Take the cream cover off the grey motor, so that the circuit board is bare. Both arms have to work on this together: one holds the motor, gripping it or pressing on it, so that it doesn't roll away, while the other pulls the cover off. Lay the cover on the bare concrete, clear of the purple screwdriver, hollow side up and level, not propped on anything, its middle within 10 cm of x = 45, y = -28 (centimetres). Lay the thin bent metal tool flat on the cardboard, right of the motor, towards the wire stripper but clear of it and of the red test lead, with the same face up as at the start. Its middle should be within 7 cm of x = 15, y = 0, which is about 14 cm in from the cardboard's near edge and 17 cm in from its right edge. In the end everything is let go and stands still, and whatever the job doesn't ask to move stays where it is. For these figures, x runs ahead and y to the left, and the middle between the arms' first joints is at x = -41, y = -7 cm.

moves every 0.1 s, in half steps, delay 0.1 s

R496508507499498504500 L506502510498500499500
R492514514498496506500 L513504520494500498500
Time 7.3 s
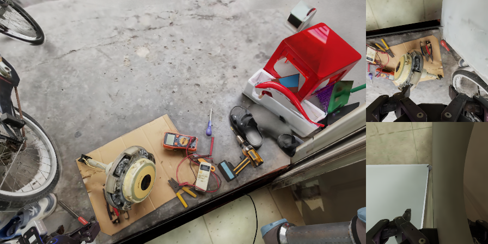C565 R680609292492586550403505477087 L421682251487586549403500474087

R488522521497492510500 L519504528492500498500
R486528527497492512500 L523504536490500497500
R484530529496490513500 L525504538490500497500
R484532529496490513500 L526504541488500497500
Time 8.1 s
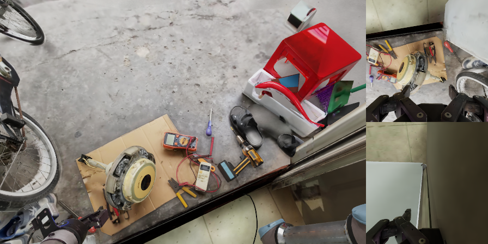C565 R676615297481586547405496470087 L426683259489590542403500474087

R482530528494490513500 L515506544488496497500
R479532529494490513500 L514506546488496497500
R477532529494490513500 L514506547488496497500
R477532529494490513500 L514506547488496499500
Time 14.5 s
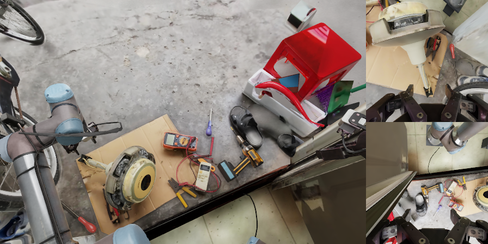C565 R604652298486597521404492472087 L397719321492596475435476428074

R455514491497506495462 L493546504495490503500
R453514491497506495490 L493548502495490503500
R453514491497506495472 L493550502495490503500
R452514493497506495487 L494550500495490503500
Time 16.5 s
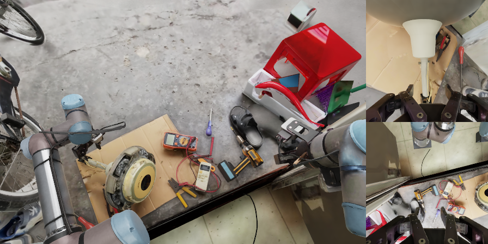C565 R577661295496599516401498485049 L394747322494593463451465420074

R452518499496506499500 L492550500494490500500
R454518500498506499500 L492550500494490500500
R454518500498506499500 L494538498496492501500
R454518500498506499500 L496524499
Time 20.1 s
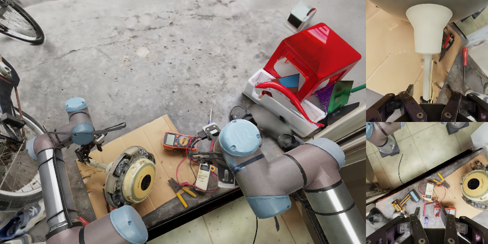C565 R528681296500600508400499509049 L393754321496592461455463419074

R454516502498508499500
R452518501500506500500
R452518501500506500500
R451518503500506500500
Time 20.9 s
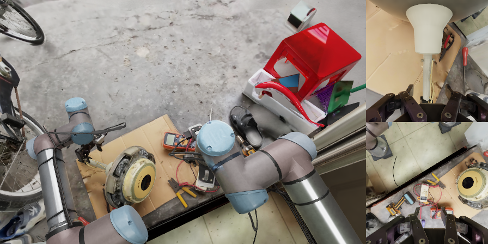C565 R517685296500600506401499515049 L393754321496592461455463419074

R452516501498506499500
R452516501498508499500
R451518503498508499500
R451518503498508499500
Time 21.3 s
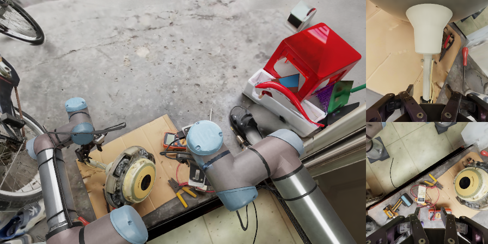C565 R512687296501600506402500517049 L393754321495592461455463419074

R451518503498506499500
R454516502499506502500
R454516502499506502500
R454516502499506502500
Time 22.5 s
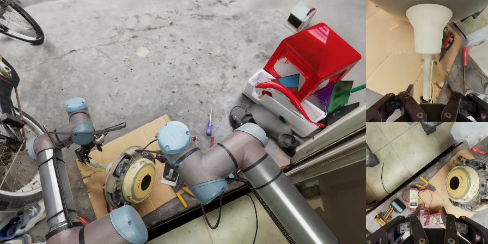C565 R495693296501600503403500526049 L393754321495592461455463419074

R452518501498506501500
R452518501498506499500
R452518501498506499500
R452518501498506499500
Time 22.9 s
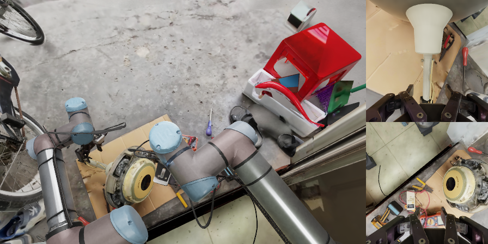C565 R489696297501600502404500528049 L393754321495592461455463419074

R452518501498506499500
R452518501498506499500
R452518499498506501500
R452518499498506501500
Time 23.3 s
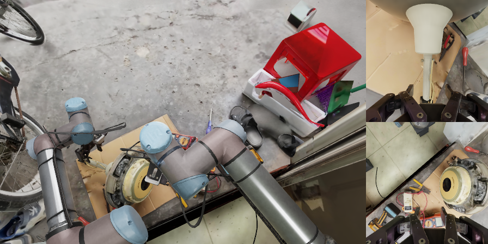C565 R484698297501600501405501531049 L393754321495592461455463419074

R452518499
R452518499500506500500
R452518499
R452518499500504500500
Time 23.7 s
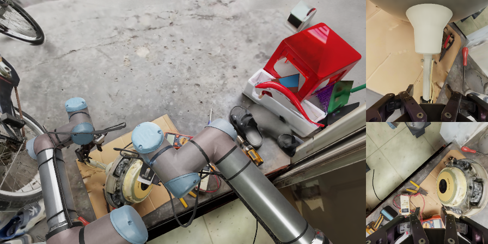C565 R478700297501600501406501533049 L393754321495592461455463419074

R452518499498504499500
R453518497
R453518497498504499500
R454520493
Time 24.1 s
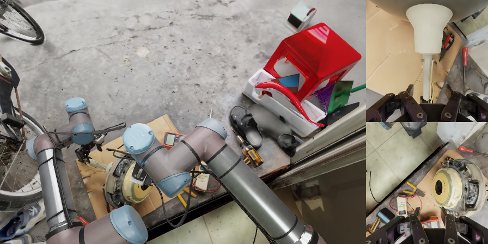C565 R473702296501600500406501534049 L393754321495592461455463419074

R454520493
R454520493
R452520493499502502500
R452520493
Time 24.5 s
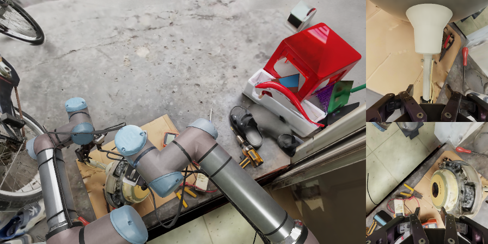C565 R468704296501600500406501535049 L393754321495592461455463419074

R452520493
R454520493
R464514494
R466514495
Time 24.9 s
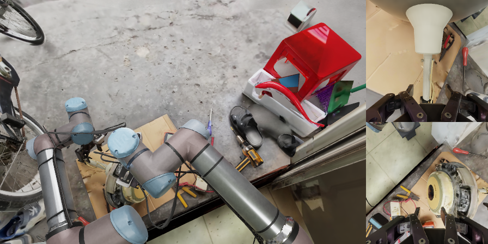C565 R463706295501600500407501536049 L393754321495592461455463419074

R468514495
R469514493
R469514493
R471512494
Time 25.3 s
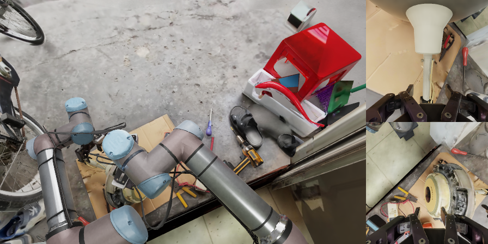C565 R459708294501600500407501536049 L393754321495592461455463419074

R473510494
R474510495
R478510496
R480508497
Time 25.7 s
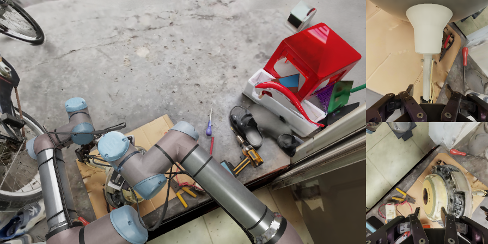C565 R456709294501600500407501536049 L393754321495592461455463419074

R480508497
R482506497
R484506498
R486506498
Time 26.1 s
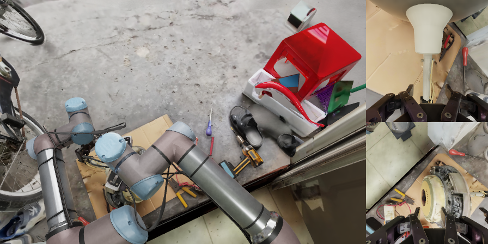C565 R455710293501600500407501536049 L393754321496592461455463419074

R487506496
R488506497
R488504497
R488504497
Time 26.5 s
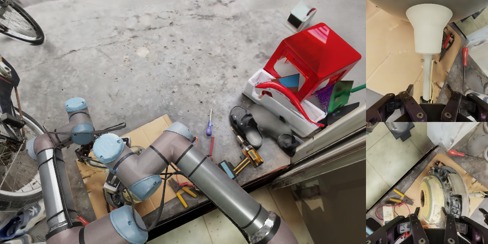C565 R453711293501600500407501536049 L393754321496592461455463419074

R490504499
R490504499
R490504499
R490504497
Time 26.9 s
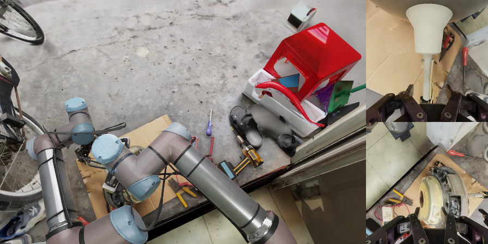C565 R452711293501600500407501536049 L393754321496592461455463419074

R490504497
R490504497
R490504497
R490504497
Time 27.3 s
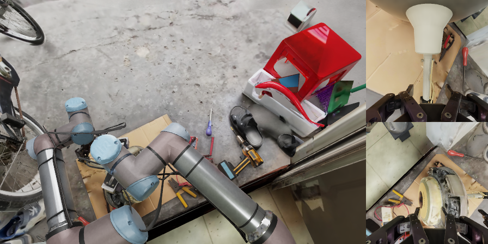C565 R451712293501600500407501536049 L393754321496592461455463419074

R492502498
R494502498
R496500501
hold
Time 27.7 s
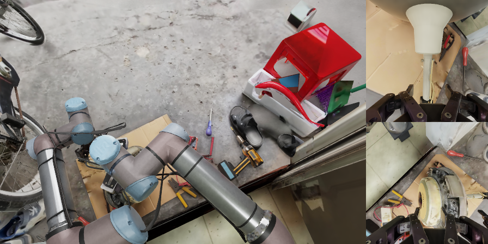C565 R451712293501600500407501536049 L393754321496592461455463419074

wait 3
R498506499500502500486 L501512498500500500489
R498512499500502500486 L504524495500500500489
R498516499501502502486 L504534493500500500489
R496522499 L505540491
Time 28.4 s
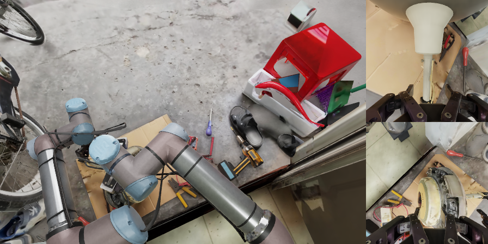C565 R450713293500600500407500536039 L393756321496592460455463419065

R498522499501500502494 L505540491
R498516499 L505536491
R499512498 L505534491500500500489
R501512498501500502500 L502532492500500500489
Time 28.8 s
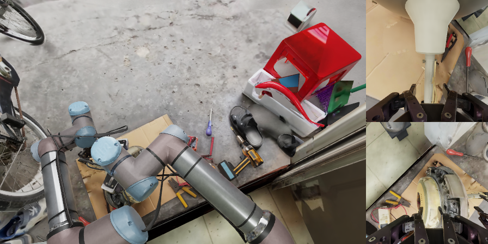C565 R450716293500600500407500536035 L394761320496592460455463419063

R501512498 L502528492500500500489
R501510498 L502526492
R501510498 L500524492
R502508499 L500520494
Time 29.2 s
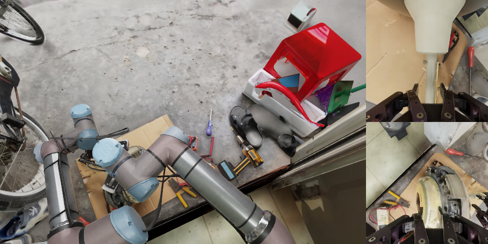C565 R450717293499600500407499536035 L394765319496592460455463419052

R502508499501500502500 L500518494
R502506499 L497516495
R502504499 L497514495
R502504499 L497512495
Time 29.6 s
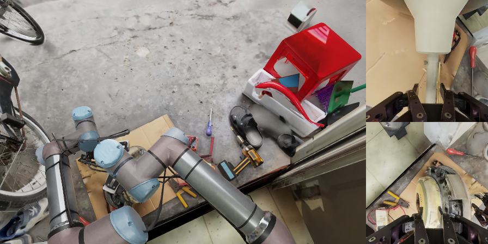C565 R450719292499600501407498536035 L394767318496592460455463419052

L497510495
R502502501 L497510495
R502502501 L497508495
R502502501 L497508497
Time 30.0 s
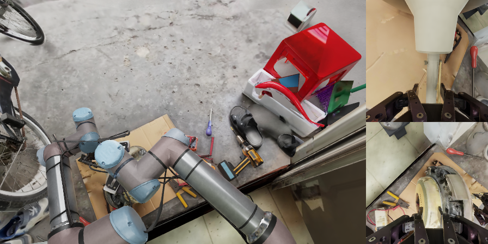C565 R450719292498600501407498536035 L394768317496592460455463419052

L497506497
R504502499 L497506497
L497504497
R504500499 L497504497
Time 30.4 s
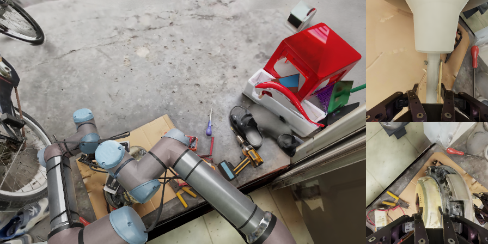C565 R450720292498600501407498536035 L394770317496592460455463419052

R504500501 L497504497
R502500501 L497504497
R502500501 L497506497
R502502501 L497506497
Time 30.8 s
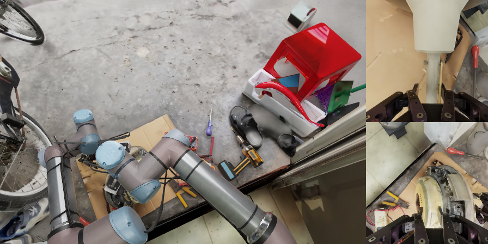C565 R450720292498600501407498536035 L394770316496592460455463419052

L499506498
L499504498
L498502499502500501460
L498500499502500501460
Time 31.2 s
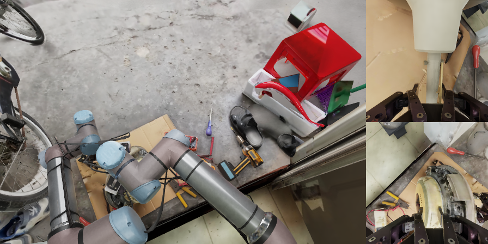C565 R450721292498600501407498536035 L394771316496592460455463419052

L498498499502500501460
hold
L498498499500500500460
L501500502502500501471
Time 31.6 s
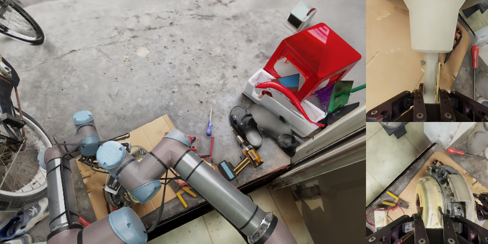C565 R450721292498600501407498536035 L393771315496592460455463419029

L500498500502500501471
L500498500500500500471
hold
hold
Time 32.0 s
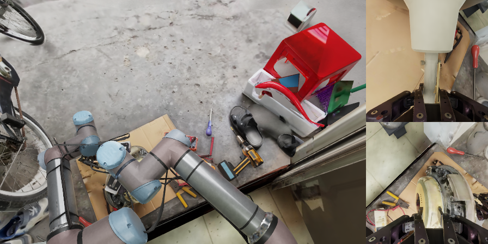C565 R450721292498600501407498536035 L393770315495592460455463419029

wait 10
R500502500
R500504500
R502506499
R502508499
R502510499
R502508499
R502506499
R502506499
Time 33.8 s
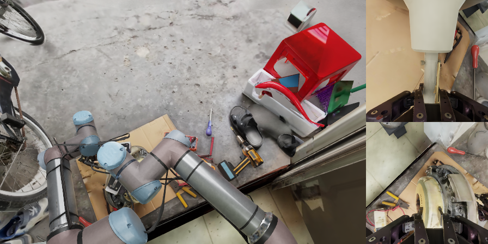C565 R451722292498600501407498536035 L393770315495592460455463419029

R502506499
R504508499
R500500500
hold
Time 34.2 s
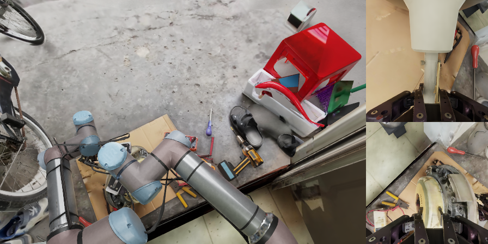C565 R451722292498600501407497536035 L393770315495592460455463419029

R500498500
R499496502
hold
hold
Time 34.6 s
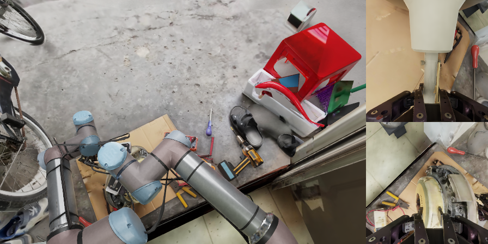C565 R451721292498600501407498536035 L393770315495592460455463419029

R502502501
R504506499
R509506496
R514508496
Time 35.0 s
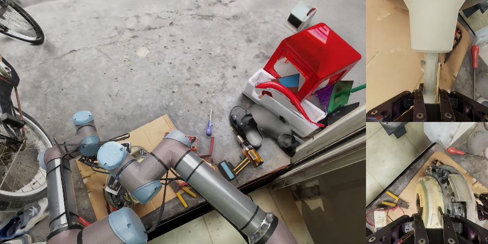C565 R451721292498600501407498536035 L393770315495592460455463419029

R516504494
R519502493
R516504494
R514504494
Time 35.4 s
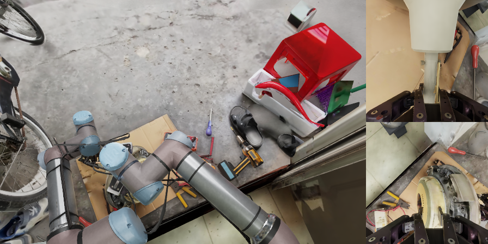C565 R452722292498600501407497536036 L393770315495592460455463419029

R514504494
R514506494
R514506494
R514506494
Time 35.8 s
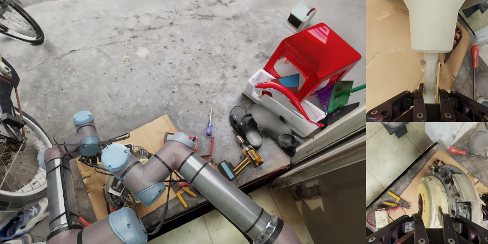C565 R453722291497600501407497536036 L393770315496592460455463419029

R514506496
R514506496
R514506496
R514508496
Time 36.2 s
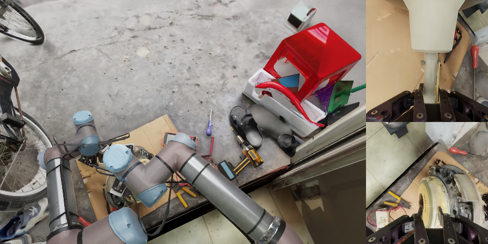C565 R454722291497600501407497536036 L393770315496592460455463419029

R514508496
R514508496
R512508495
R512508495
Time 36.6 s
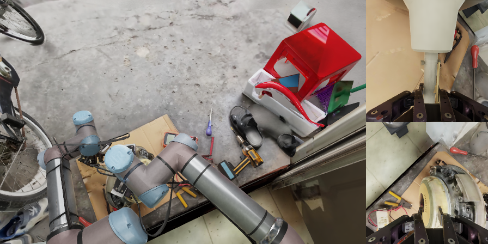C565 R455722290497600502407497536036 L393770315496592460455463419029

R512508495
R512508495
R512508495
R512508495
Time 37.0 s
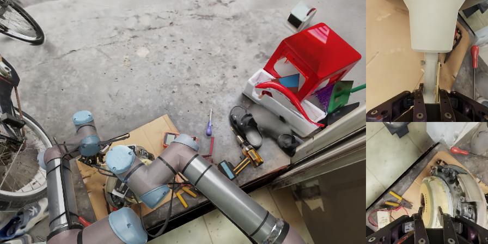C565 R456722290497600502407497536036 L393770315496592460455463419029

R509508496
R500500500500500500500
R500500500
hold
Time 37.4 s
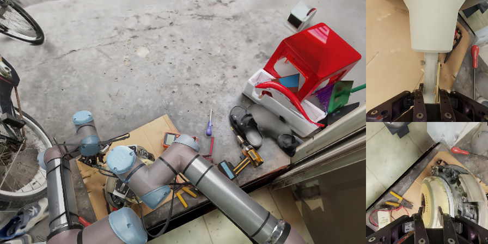C565 R457722290497600501407497536036 L393770315496592460455463419029

hold
R493494504499500502514
R486488506501500502514
R483490508501500504514
R481494509501500504514
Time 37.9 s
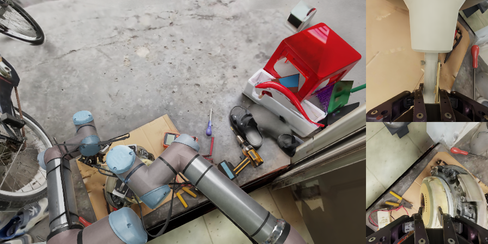C565 R456721290497600502407496536044 L393770315496592460455463419029

R483500508501500504506
R483502508
R486504506501500504500
R486504506
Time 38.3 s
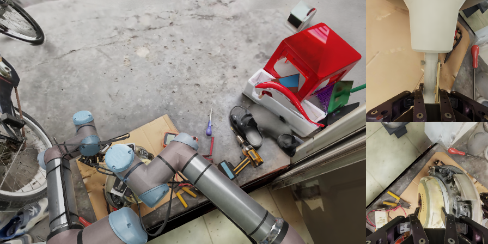C565 R454721291495600502407495536050 L393770315496592460455463419029

R488504505
R488504505501500504500
R490504506
R493504504
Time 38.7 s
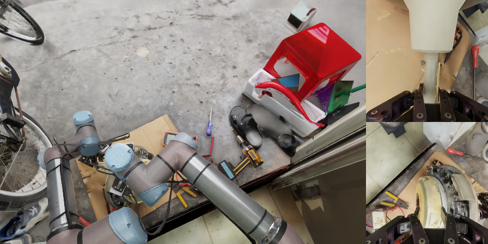C565 R452721292493600502407493536050 L393770315496592460455463419029

R493506502
R495508503
R495508503501500502500
R495508503
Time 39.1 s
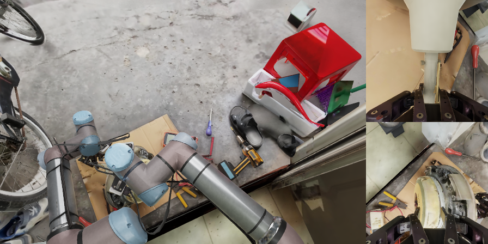C565 R451721292492600503407492536050 L393770315496592460455463419029

R495508503
R496508501
R496508501
R496510501
